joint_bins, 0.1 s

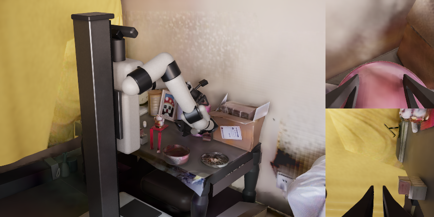R joints -21 19 -32 -61 73 56 -57, 435 32 136, 9 99 6, 1 6 -100, 11. L joints -34 -3 -21 -59 12 36 -11, 682 6 191, 68 -39 -63, -50 -87 0, 58. Camera -1063 -1122 905, 72 60 -34, 64 -77 0

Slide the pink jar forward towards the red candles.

128 128 128 128 128 128 128 33 131 136 123 113 135 139 132 163
